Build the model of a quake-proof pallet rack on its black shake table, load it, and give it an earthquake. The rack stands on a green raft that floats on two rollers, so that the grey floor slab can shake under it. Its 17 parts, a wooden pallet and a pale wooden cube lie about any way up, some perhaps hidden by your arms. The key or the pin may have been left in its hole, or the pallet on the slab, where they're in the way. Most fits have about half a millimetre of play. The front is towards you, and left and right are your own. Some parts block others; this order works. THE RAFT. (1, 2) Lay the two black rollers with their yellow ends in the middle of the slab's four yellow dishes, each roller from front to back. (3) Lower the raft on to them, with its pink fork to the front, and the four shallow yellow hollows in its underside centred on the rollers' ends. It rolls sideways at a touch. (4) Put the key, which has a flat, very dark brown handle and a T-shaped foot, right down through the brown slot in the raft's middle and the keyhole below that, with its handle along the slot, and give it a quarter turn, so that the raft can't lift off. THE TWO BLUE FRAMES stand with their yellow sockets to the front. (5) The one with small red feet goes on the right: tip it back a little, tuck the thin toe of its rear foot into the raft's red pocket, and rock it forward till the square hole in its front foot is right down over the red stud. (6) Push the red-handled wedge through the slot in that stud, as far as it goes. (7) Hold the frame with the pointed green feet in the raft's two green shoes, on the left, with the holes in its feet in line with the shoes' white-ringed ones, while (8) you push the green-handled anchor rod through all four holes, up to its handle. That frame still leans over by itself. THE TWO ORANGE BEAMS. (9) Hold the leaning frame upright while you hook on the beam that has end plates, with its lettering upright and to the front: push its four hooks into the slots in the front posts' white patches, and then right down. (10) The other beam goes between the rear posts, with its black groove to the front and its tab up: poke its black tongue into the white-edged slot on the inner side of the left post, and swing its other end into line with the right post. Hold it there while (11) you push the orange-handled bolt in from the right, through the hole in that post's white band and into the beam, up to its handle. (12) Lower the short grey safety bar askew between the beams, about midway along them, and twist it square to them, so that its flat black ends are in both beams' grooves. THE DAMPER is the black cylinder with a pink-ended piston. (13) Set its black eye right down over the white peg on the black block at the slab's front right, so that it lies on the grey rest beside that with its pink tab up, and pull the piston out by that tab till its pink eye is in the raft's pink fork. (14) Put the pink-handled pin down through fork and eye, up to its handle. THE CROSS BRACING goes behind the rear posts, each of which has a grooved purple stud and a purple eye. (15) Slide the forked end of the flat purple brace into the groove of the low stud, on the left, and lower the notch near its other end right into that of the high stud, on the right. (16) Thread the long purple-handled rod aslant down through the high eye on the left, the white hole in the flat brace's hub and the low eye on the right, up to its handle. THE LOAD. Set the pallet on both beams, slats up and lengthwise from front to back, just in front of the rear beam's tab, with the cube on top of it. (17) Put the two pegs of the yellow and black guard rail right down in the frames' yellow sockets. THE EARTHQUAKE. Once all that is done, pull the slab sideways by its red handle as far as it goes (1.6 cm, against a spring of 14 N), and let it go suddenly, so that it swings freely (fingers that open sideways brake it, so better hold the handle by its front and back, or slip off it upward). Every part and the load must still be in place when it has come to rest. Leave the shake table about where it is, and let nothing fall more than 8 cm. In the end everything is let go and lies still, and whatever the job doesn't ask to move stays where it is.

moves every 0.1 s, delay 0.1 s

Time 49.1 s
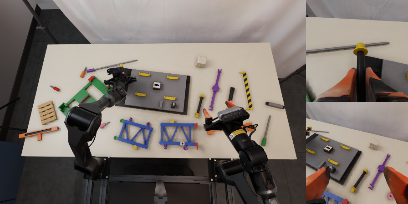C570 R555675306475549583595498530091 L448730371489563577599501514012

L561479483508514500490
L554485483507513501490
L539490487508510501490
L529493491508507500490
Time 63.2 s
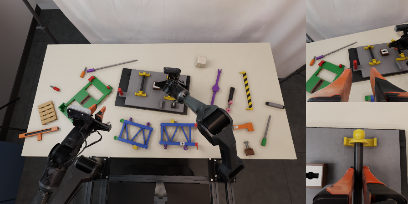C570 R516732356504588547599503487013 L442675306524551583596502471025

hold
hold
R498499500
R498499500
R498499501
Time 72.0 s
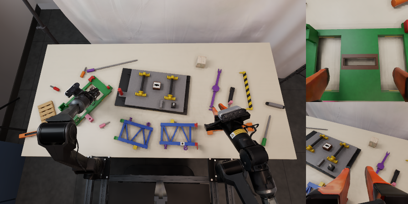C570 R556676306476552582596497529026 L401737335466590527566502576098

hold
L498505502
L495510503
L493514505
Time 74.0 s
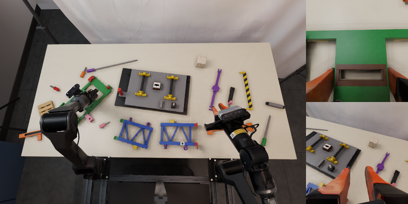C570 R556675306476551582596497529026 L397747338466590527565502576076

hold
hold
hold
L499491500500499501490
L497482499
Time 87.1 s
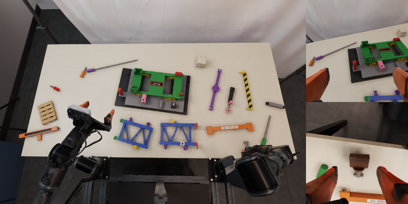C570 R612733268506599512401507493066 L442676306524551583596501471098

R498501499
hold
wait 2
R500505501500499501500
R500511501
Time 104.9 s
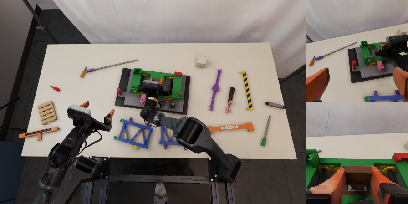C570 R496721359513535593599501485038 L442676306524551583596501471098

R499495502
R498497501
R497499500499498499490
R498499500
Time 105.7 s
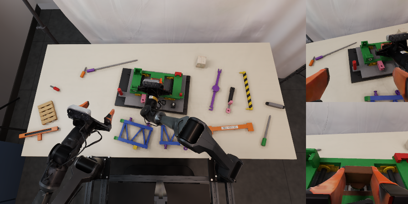C570 R496721359513538592599500486038 L442676306524551583596501471098

R499506500
R499508500500499499490
R499511500
R499512500
R500514499500498498490
R500517499
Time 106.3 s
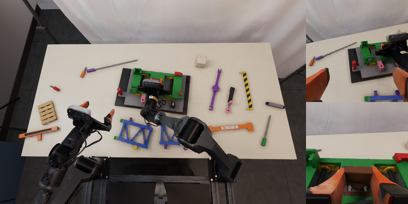C570 R496721359513537592599501486038 L442676306524551583596501471098

R501518498
R501521498
R501524498
R501524498498500497490
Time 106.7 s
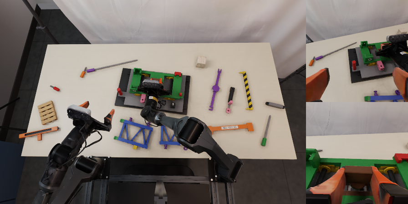C570 R496721359512536593599501487038 L442676306524551583596501471098

R501521499498500498490
R500520501497500500490
R500520501
R500520501
R500520501
R500520501
R500520500
R500520500
R500520500
R500520501497500500490
R501513501497500500490
R502506500497501501490
R502502501497501501490
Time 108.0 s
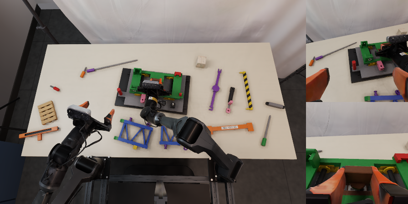C570 R496721359513535593599501486038 L442676306524551583596501471098

R501499501
R499498501498499500490
R498498500499499499490
R498499500
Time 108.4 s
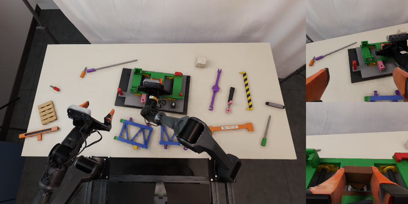C570 R497721359513538592599501486038 L442676306524551583596501471098

hold
hold
hold
R499502500
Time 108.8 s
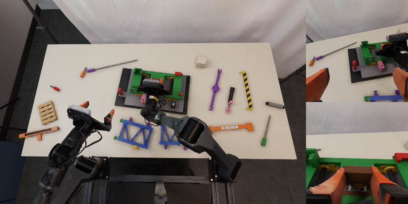C570 R497721359513538592599500486038 L442676306524551583596501471098

R499505500501499499490
R499508500
R499511500
R499511500
R500514499
R501516499499499498490
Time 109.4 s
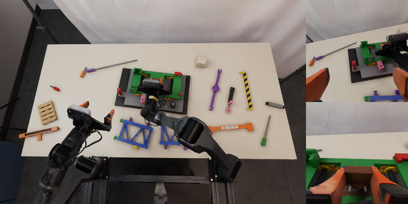C570 R496721359512537592599501487038 L442676306524551583596501471098

R501518498
R501520498
R502523498
R502524498499499497490
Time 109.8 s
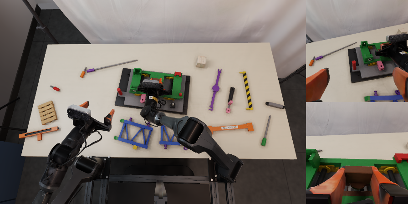C570 R496721359512536592599501486038 L442676306524551583596501471098

R501522499498500498490
R501521500498500500490
R501521500
R501521500
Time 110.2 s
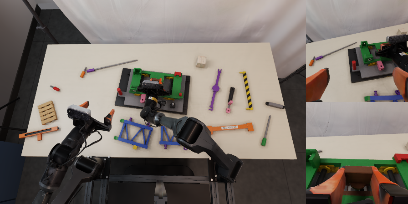C570 R496721359513535593599501486038 L442676306524551583596501471098

R501521500497500499490
R501521500497499499490
R501521500497499499490
R501521500497499499490
R501521500497499499490
R501521500497499499490
R501514500497500499490
R502506500497500500490
R502503500497500500490
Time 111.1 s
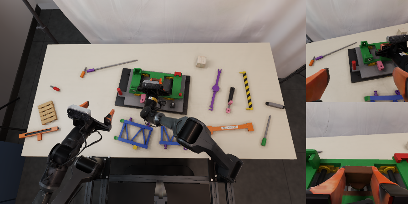C570 R496721359513535593599502486038 L442676306524551583596501471098

R501500501
R499499500
R498498500499498499490
R498499500
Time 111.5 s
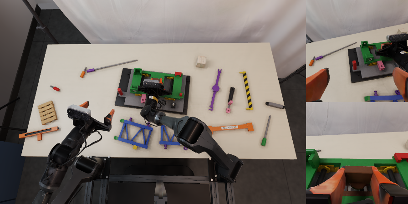C570 R497721359513537592599501486038 L442676306524551583596501471098

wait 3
R499503500
R499506500
R499508500500499499490
R499511500
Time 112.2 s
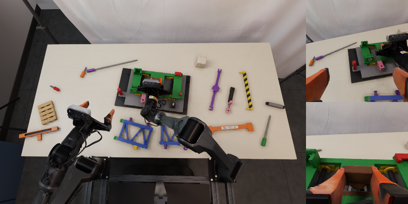C570 R496721359512537592599501486038 L442676306524551583596501471098

R500512499
R500515499
R501517498
R501518498499499498490
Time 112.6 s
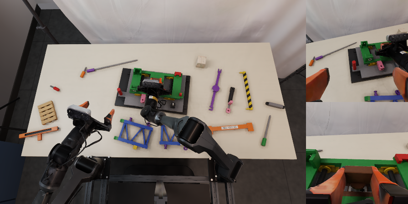C570 R496721359512537592599501487038 L442676306524551583596501471098

R501521498
R501524498
R502525498
R502522499498501499490
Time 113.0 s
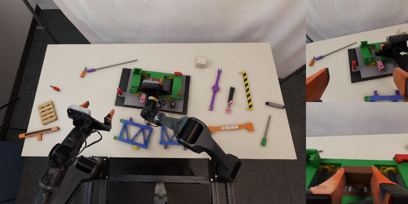C570 R496721359512535593599501487038 L442676306524551583596501471098

R501521500498501500490
R501520500
R500520500
R500521500
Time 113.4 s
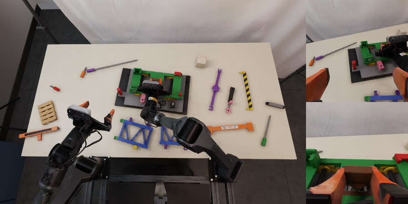C570 R496721359512534593599501487038 L442676306524551583596501471098

R500521500497500500490
R501521500497500500490
R501521500497500500490
R501521500497500500490
R501521500497500500490
R502513500497500500490
R503506500497501501490
R503502501497501501490
R502499501497500501490
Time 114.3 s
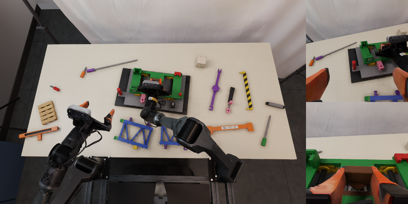C570 R496721359513534593599502486038 L442676306524551583596501471098

R500495502
R498490502
R498491500
R499494499500500499490
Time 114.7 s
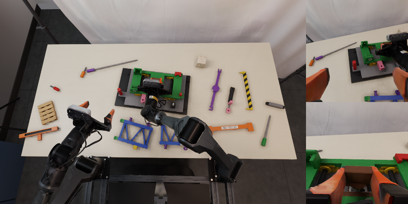C570 R496720359511538592599502487038 L442676306524551583596501471098

R502497499
R504499499
R504499500
R505499500
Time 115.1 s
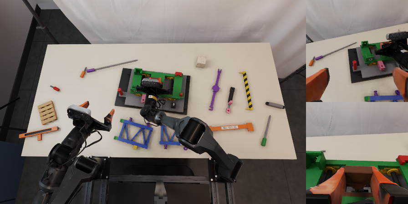C570 R495719359510538592599502488038 L442676306524551583596501471098

R505500500
R504500500
R504500500
R504500500
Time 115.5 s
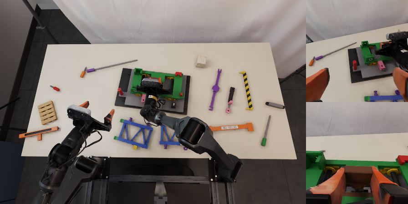C570 R495719359510538592599502488038 L442676306524551583596501471098

R503499500
hold
hold
hold
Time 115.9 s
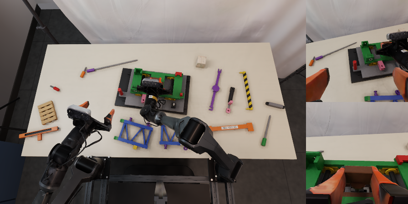C570 R496719359512538592599501487038 L442676306524551583596501471098

hold
R502501500
R505502499501499499490
R505502499
R504502499
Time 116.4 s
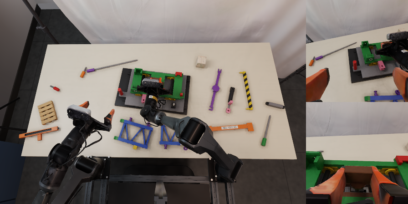C570 R496719359512537592599501487038 L442676306524551583596501471098

R503503500
R503502500
R503502500
R503502500
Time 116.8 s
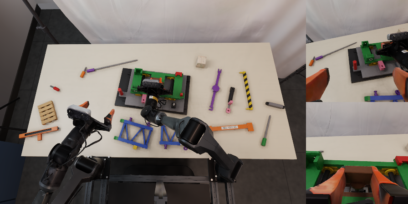C570 R496719358511536592599501488038 L442676306524551583596501471098

R502502500
R502502500
hold
hold
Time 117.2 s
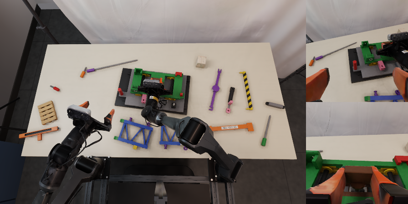C570 R497719358511536592599500488038 L442676306524551583596501471098

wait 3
R500502500
R500504500
R500504500
R500504500
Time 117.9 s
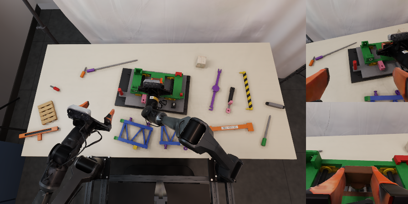C570 R497719358511536592599501488038 L442676306524551583596501471098

R500504500
R500504500
R500504500
R500504500
R500503501
R500503501
R500503500
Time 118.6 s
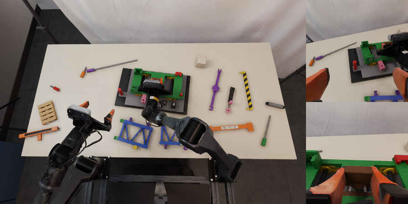C570 R497720358511536592599501488038 L442676306524551583596501471098

hold
hold
hold
hold
R500499500500501501490
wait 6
R499502501
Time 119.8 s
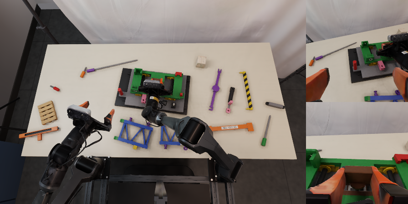C570 R497720358512537592599501487038 L442676306524551583596501471098

R499505501
R499507500500499499490
R499509500
R499509499
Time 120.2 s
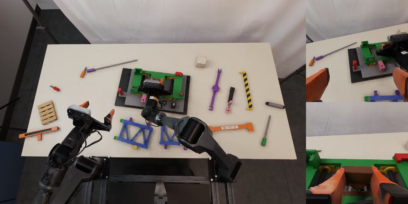C570 R497721359512536592599502486038 L442676306524551583596501471098

R498511499
R498511498
R498511498
R498513498
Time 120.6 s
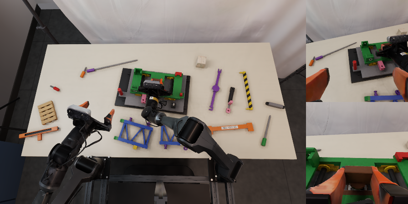C570 R497722359512536593599501487038 L442676306524551583596501471098

R498516498
R499515498
R500515499
R500514500498499500490
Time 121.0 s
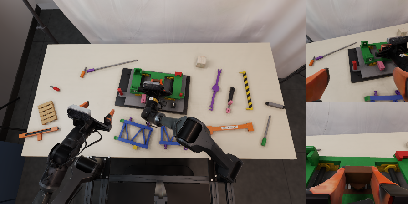C570 R497723359512535593599501486038 L442676306524551583596501471098

R500512500
R500511499
R500509499
R500508499
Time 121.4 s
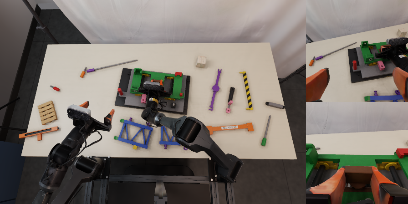C570 R497725359513535593599502486038 L442676306524551583596501471098

R500508499
R500508499
R500507499
R500507499
R500507500
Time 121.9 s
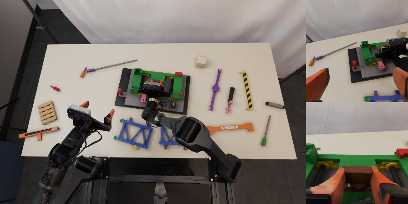C570 R497725359512535593599502486038 L442676306524551583596501471098

R500507500
R498503500498494501490
R497499500498489502490
R497497500498482501490
R497497500499478501490
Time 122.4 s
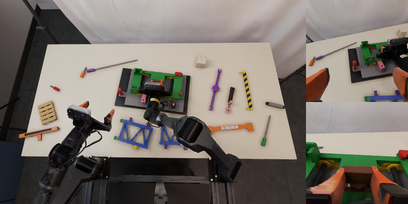C570 R497725359505535593600502494038 L442676306524551583596501471098

R497497500500476500490
R496498499500476501490
R497498499500477501490
R497498499500478500490
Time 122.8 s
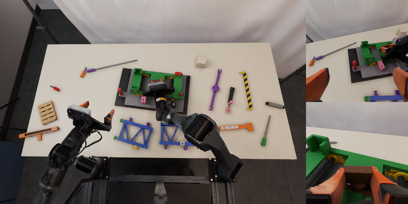C570 R496725359481536591598502520038 L442676306524551583596501471098

R498498499500478500490
R498498499500478500490
R499498499500479500490
R499497499501479500490
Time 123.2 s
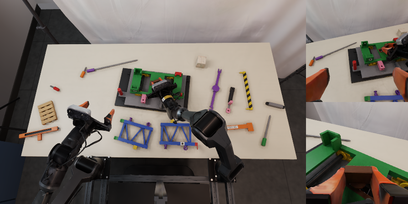C570 R496725359459536584590502544038 L442676306524551583596501471098

R498497501501479500490
R496496502502479501490
R497496502502479501490
R497496502502479501490
